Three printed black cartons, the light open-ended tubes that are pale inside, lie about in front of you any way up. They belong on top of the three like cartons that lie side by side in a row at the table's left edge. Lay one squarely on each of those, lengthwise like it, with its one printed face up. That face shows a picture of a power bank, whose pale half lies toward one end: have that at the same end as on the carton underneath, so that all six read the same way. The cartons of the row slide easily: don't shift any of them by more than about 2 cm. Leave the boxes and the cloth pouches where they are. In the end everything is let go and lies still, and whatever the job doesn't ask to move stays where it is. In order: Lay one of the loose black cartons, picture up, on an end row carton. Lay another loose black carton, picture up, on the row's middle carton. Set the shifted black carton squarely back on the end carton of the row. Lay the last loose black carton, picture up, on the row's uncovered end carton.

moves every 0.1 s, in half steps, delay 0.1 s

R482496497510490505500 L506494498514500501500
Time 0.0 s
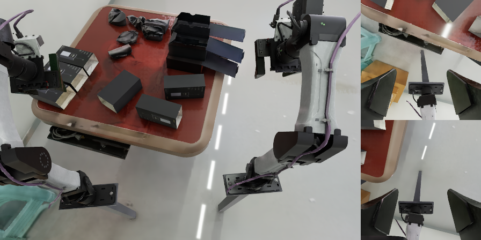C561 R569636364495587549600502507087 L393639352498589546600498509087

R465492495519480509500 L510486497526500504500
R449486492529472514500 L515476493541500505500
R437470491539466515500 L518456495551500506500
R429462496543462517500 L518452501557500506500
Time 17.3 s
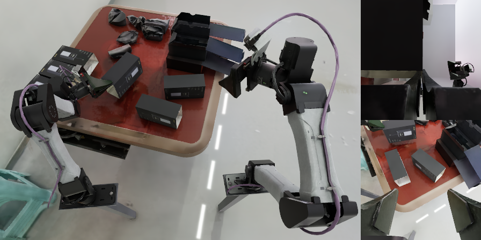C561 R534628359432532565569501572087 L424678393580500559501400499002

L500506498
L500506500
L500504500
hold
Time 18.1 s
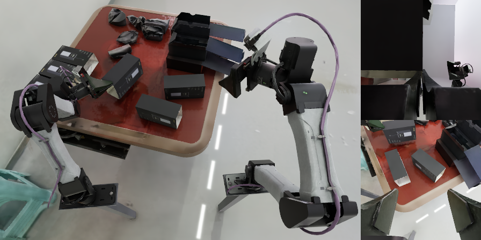C561 R534628359432532565569501572087 L424679392581501559500400501002

L500518498
L498532498
L498534498
L500530498506500502499
L500518498510500503500
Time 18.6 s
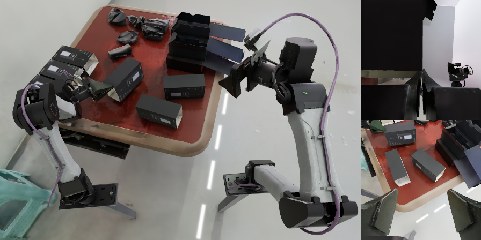C561 R534628359432532565569501572087 L424684393580502559499400505002

L502514498512500503499
L502510498510500503499
L502508498510500503499
L500508498510500503499
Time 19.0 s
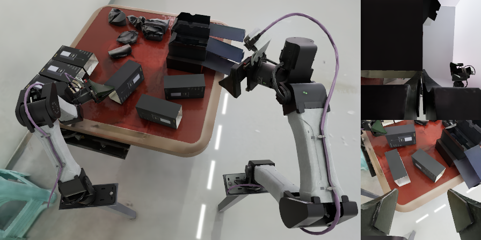C561 R534628359432532565569501572087 L424688392580502559499400505002

L500506498510500503499
L500504498508500503499
L500504500506500502499
L500504500506500502499
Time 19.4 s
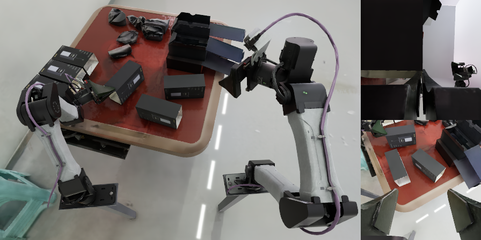C561 R534628359432532565569501572087 L424689392580501559499400503002

L500504500506500502499
hold
hold
hold
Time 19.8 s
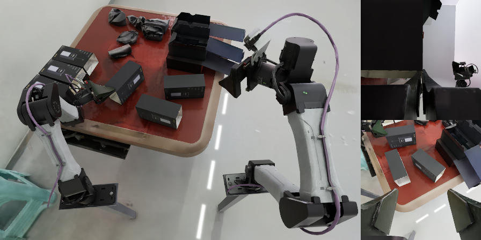C561 R534628359432532565569501572087 L424690392581501559500400502002

hold
hold
hold
hold
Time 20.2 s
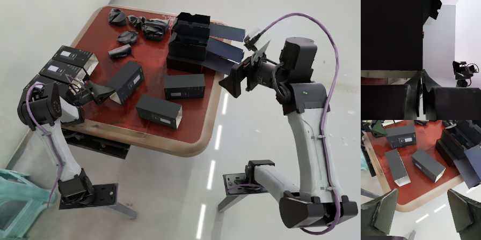C561 R534628359432532565569501572087 L424690392581501559500400501002

hold
hold
L500496500502498500539
L500496500502500500539
L500498500500500500528
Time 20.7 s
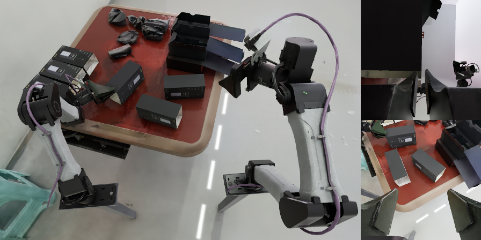C561 R534628359432532565569501572087 L424690392581500559500400500025

hold
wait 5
L479500490
L460500479
L448500454
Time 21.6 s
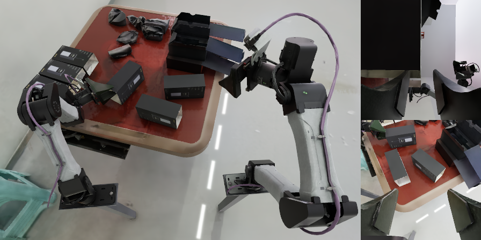C561 R534628359432532565569501572087 L422690392580500560500400500040

L450500430
L468496424
L488482445517504513500
L501470468532502524500
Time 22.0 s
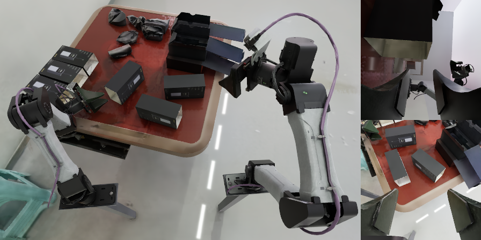C561 R534628359432532565569501572087 L413693384578502563497400506040

L506466479545500535500
L505474486547498538500
L503484488545494541500
L499490492544490543500
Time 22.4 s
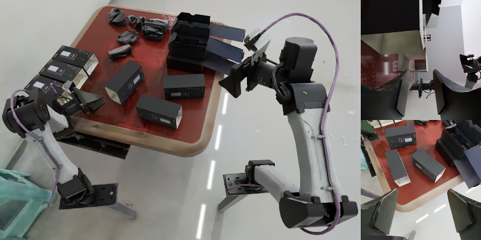C561 R534628359432532565569501572087 L413691380578502563511401489040

L498492494544488545500
L494494498544486545500
L494498500540486547500
L494502500538486547500
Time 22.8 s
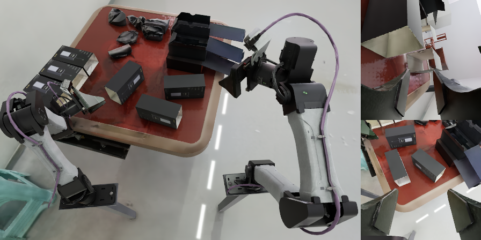C561 R534628359432532565569501572087 L414690378575504566529409471040

L494500500538486549500
L496504498538488549500
L498506498536488551500
L500506498534490551500
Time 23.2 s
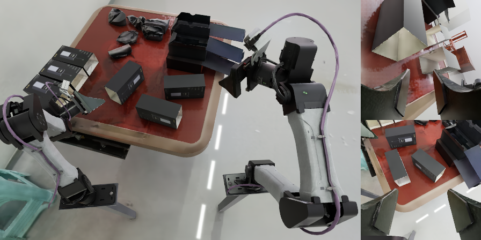C561 R534628359432532565569501572087 L413691377570507571549423459040

L500506500534490553500
L506506500532492554500
L508510499530492554500
L510510499530494554500
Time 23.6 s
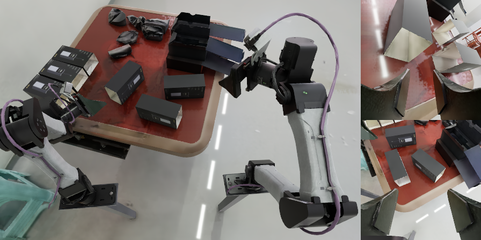C561 R534628359432532565569501572087 L413693377565512575567443452040

L510510501531494556500
L512510501529494556500
L518510505529494558500
L519510509527494556500
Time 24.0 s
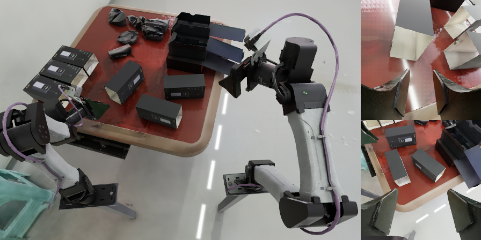C561 R534628359432532565569501572087 L416696376559518579579467448040

L513506509522496544500
L507502509517494535500
L505498508514494527500
L513494507514496523500
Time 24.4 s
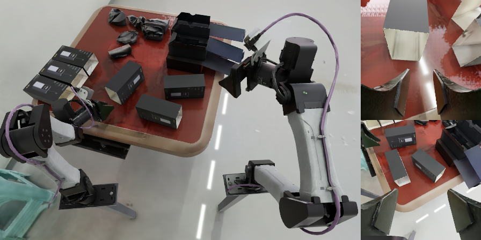C561 R534628359432532565569501572087 L419698377555523580583486447040

L515492507514498521500
L515488509514498519500
L513488509514498519500
L509486507513498515500
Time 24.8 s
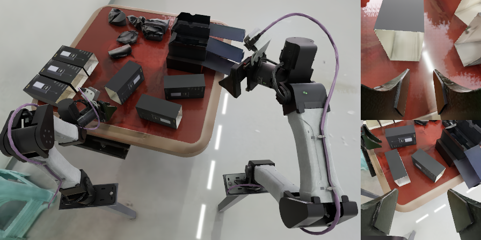C561 R534628359432532565569501572087 L421700378553526581584493447040

L504484504513498511500
L500482502511498509500
L500480504511500507500
L502478506513500507500
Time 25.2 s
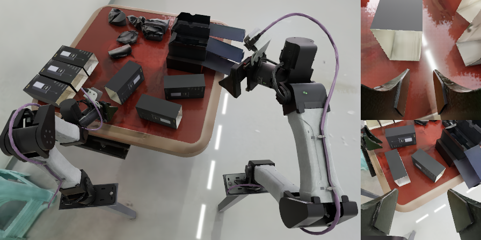C561 R534628359432532565569501572087 L422701378552527581585495447040

L502478504513500507500
L502478504510500505500
L502480504510500503500
L500486504506500502500
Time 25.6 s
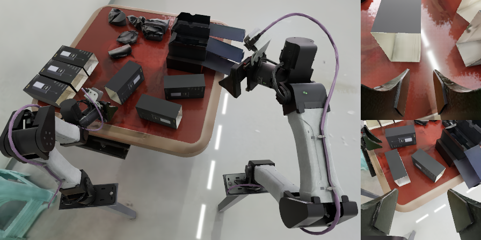C561 R534628359432532565569501572087 L422699378551526582585499447040

L500496502
hold
hold
L507520511
L512540521500500502500
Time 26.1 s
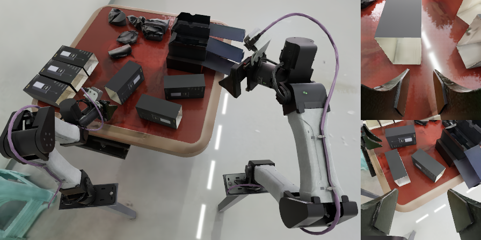C561 R534628359432532565569501572087 L422698379551524583585501447040

L518550531
L517548539
L514518551
L515504557506496500500
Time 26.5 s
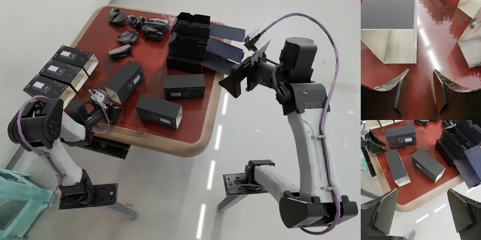C561 R534628359432532565569501572087 L426706381552526581584500446040

L516506551
L513514543
L509518533496496496500
L506520528494496496500
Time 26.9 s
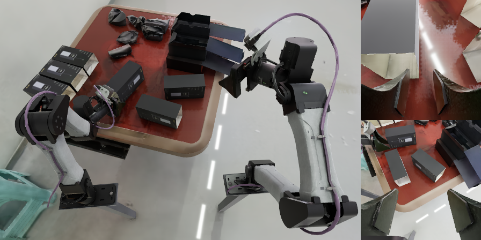C561 R534628359432532565569501572087 L428705387552524582584504446040

L506520526494496496500
L508522523494498494500
L508526523492498495500
L505524518492498495500
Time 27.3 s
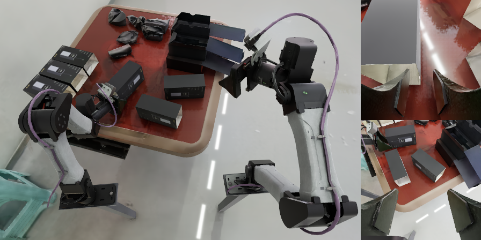C561 R534628359432532565569501572087 L430706390551524583584505446040

L506522520494496494500
L506524520494496494500
L505524516492498495500
L503518514494498494500
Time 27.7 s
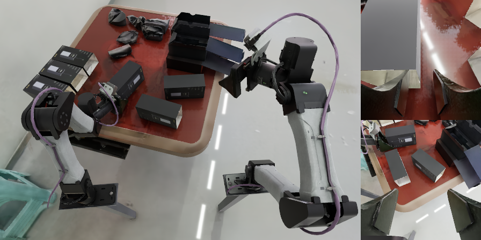C561 R534628359432532565569501572087 L431707392551524583584505446040

L501514512494498496500
L501516510494498496500
L501516510494498494500
L501516508494498494500
L500516506494498496500
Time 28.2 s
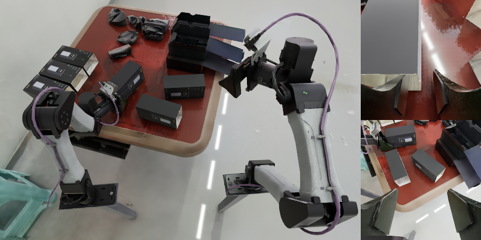C561 R534628359432532565569501572087 L431707393551524583585504447040

L500512502
L500508500
L500506500
L500506498
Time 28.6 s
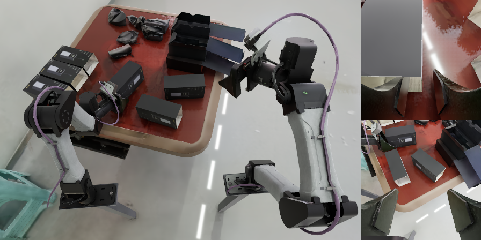C561 R534628359432532565569501572087 L431708394551524583585502447040

L500504498
hold
hold
hold
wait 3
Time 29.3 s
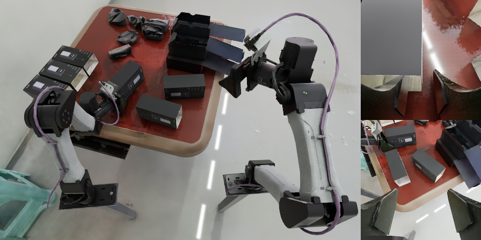C561 R534628359432532565569501572087 L431709393550525583585502447040

hold
hold
L500500500500500500461
L500500500500500500461
L500500500500500500480
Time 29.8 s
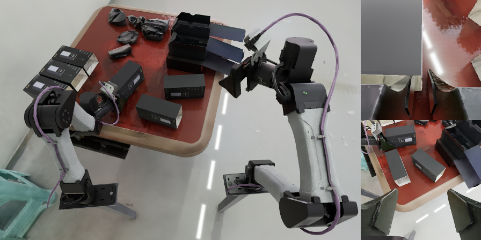C561 R534628359432532565569501572087 L431709393551525582585501447011

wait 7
L500478500
L500458500
L494448504503490492499
L491440509507480483499
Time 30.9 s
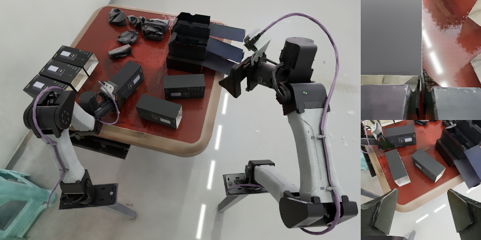C561 R534628359432532565569501572087 L431708393550526582585501448002

L483438519508470473499
L478434528511466467499
L473420538515462463499
L469412545519460460499
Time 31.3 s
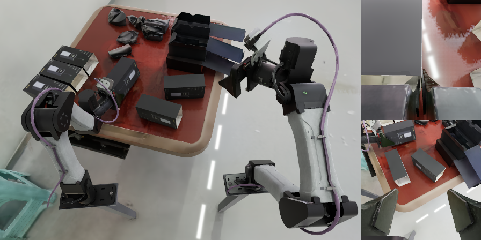C561 R534628359432532565569501572087 L429704396542523588591491459002

L468408551523460458499
L466402557525462458499
L465402559527462458499
L464408555525464456499
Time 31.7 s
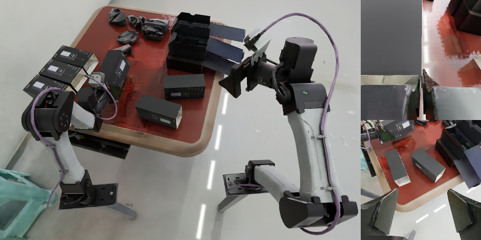C561 R534628359432532565569501572087 L424697402527513595594475477002

L462418551523464456499
L462426549522464454499
L460432547520466454499
L457434546520466452499
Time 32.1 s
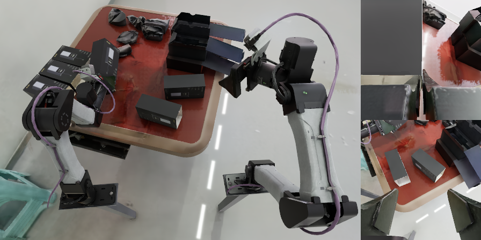C561 R534628359432532565569501572087 L419688410511503599590458491002

L455434546522466452499
L453436546522466452499
L451442544522466454499
L451444540522466454499
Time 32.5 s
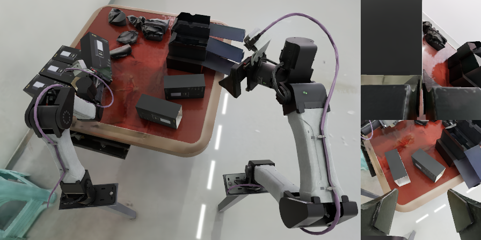C561 R534628359432532565569501572087 L413681417495496600580440502002

L449448540522468454499
L447452538520468454499
L445460538520468454499
L443468537516466453499
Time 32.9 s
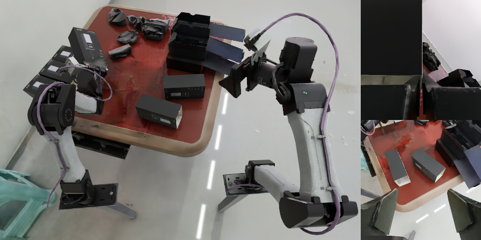C561 R534628359432532565569501572087 L407674424478489597565425506002

L439478537516466455499
L437484535514466455499
L434488533514464455499
L432492533513464457499
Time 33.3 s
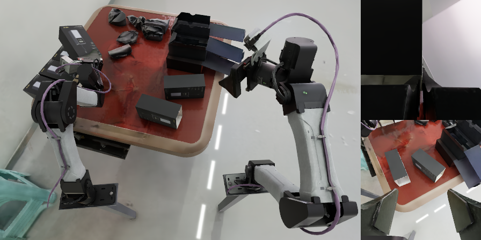C561 R534628359432532565569501572087 L400669430461487591547412508002

L430494532513462459499
L430500532513460459499
L428506530513460461499
L428512528511458461499
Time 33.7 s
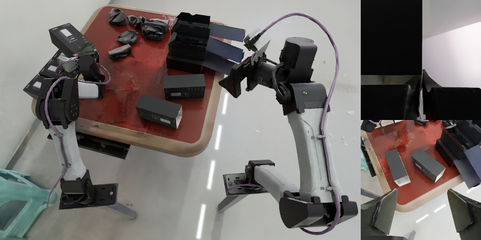C561 R534628359432532565569501572087 L392666437443489582527404506002

L443514517506468471499
L447516512504470476499
L449518510504472480499
L449516514505472482499
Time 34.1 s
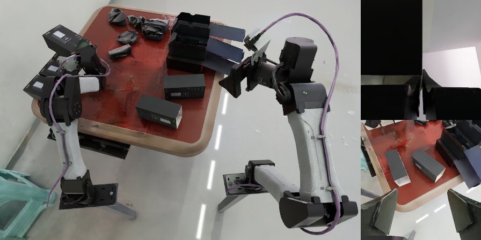C561 R534628359432532565569501572087 L385666441431494572512401504002

L455518510503478486499
L458516507501480488499
L460516505499482490499
L462514507499484492499
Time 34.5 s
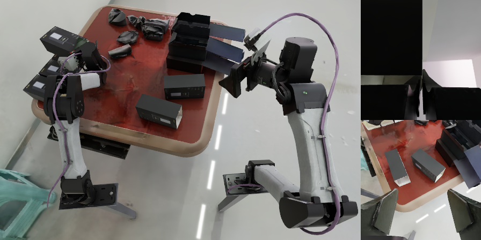C561 R534628359432532565569501572087 L382666443424497565505400501002

L464514507499484492499
L464516507499486492499
L464516507500486494499
L470516502498488496499
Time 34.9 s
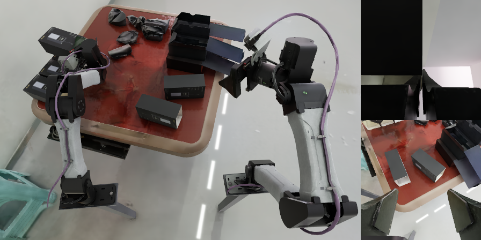C561 R534628359432532565569501572087 L379666445420498560502400500002

L474514500498492496499
L478514498496494498499
L480510498498494498499
L480508498
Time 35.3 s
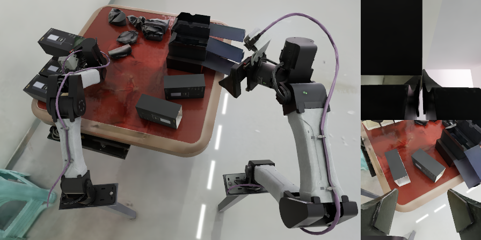C561 R534628359432532565569501572087 L378667445419499559501400500002

L482508497
L484506499
L490506499
L496504500
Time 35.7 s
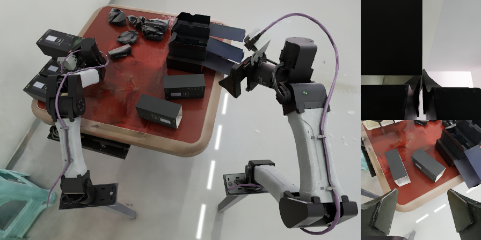C561 R534628359432532565569501572087 L376668445418500557500400500002

hold
hold
hold
L507518511500502500499
L510532519500504498499
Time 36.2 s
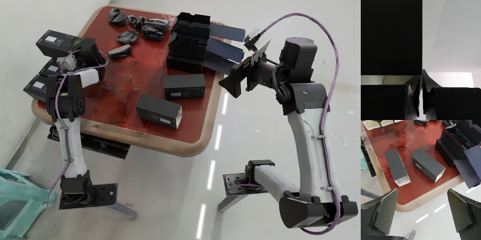C561 R534628359432532565569501572087 L375668445417500556500400501002

L512540521
L514538519
L513526517
L513514515
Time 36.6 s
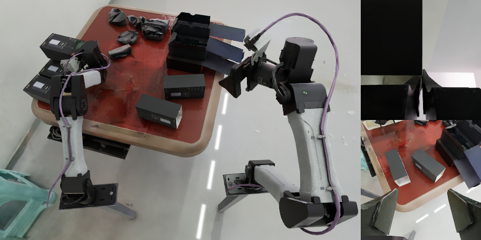C561 R534628359432532565569501572087 L375675448417502556499400502002

L513510513
L511506509
L511506509
L513508509
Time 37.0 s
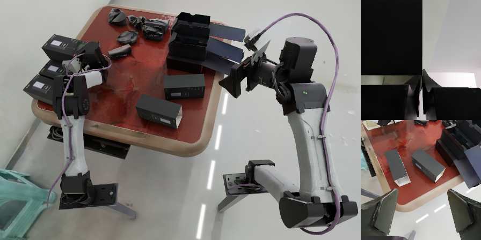C561 R534628359432532565569501572087 L375678449417502556499400502002

L513508509
L512510505
L514512503
L514512503
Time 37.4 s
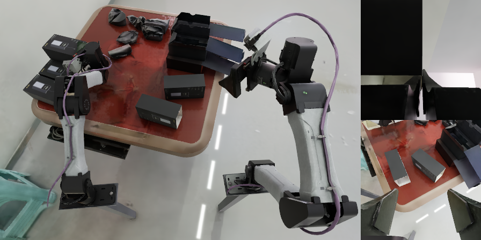C561 R534628359432532565569501572087 L375678450417501556499400501002

L514512503
L514512503
L514512503
L514512501
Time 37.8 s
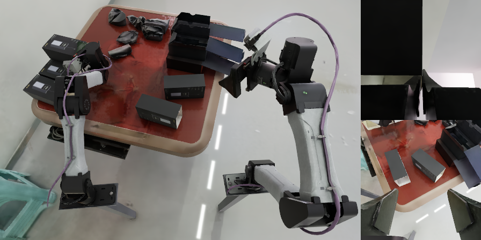C561 R534628359432532565569501572087 L375678450417501556499400501002

L514510501
L512508501
L510510501
L508508501
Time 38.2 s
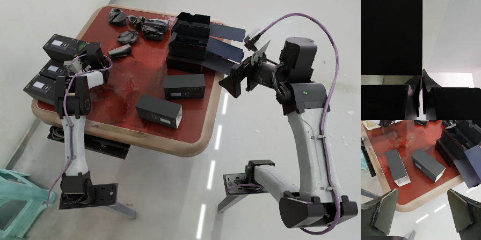C561 R534628359432532565569501572087 L376679450417501556499400500002

L506508500
L504508500
L502508500
L500508500
L500508498
L500508498
L500508498
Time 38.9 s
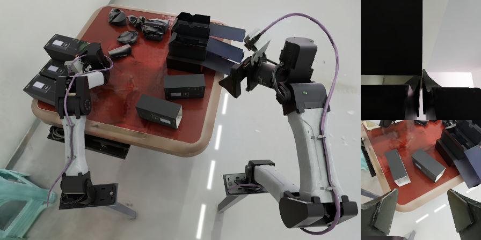C561 R534628359432532565569501572087 L376679450418500557499400500001

L500506500
L500506500
L500504500
L500504500
L500504500
L500504500
L498504500
L498504500
L500504500
L500504500
L500504500498500500540
L498504500498500500540
L498498500500500500527
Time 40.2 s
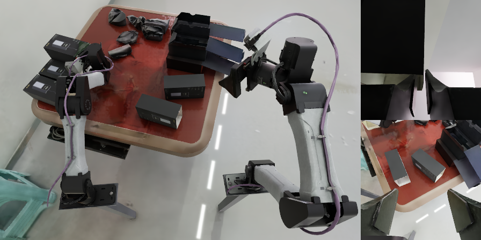C561 R534628359432532565569501572087 L377681450418502557499400502026

L496484500
L496476500508500499500
L496476500508500499500
L496476500506500502500
L498476500506500502500
L498478500506500500500
L504478496506500500500
L509478489506500500500
L519480480506500500500
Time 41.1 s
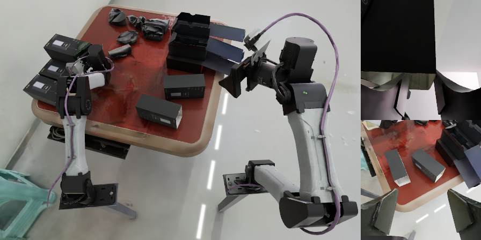C561 R534628359432532565569501572087 L377683450418503557499400504041

L526472476506500502500
L536466473506500502500
L542468471
L560468467
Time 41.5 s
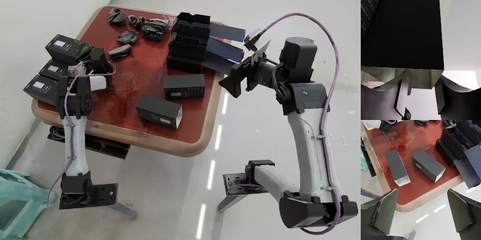C561 R534628359432532565569501572087 L380684447419502558499400503041

L571468462
L573468462504494500500
L556464471496504498500
L535456483490512497500
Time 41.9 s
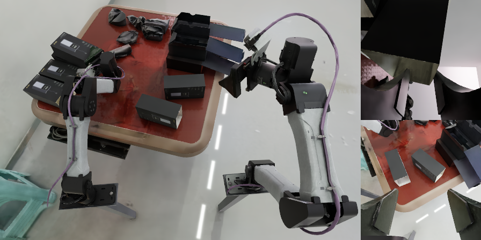C561 R534628359432532565569501572087 L393686443421503561500400505041

L517458491482522495500
L518466499477530492500
L524492498469534490500
L528514494463536489500
